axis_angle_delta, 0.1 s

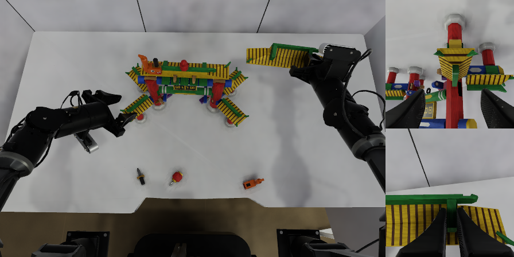R 486 -311 183, 89 -1 -45, -6 -99 -10, 10. L 366 182 137, 47 -52 -71, 74 67 0, 60. Camera 121 4 750, 29 0 -96, 0 -100 0

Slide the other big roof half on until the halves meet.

right position: -2.5 2.9 4.7; rotation: 0.57 -0.40 0.71 5.3; gripper: 0.0
left position: 0.2 0.0 -0.1; rotation: 0.32 0.21 0.92 0.5; gripper: 6.0
